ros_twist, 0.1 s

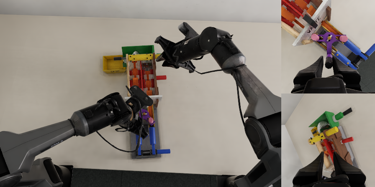R 388 -38 192, 19 54 -82, -34 -75 -57, 21. L 187 56 137, 16 -11 -98, -69 -73 -3, 21. Camera -3 12 840, 38 3 -93, 5 -100 -1

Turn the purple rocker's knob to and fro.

right_twist: {linear: {x: 0.000, y: 0.000, z: 0.000}, angular: {x: 0.00, y: 0.00, z: 0.00}}
right_gripper: {position: 0.021}
left_twist: {linear: {x: -0.044, y: -0.038, z: 0.003}, angular: {x: 0.00, y: 0.00, z: 0.00}}
left_gripper: {position: 0.020}
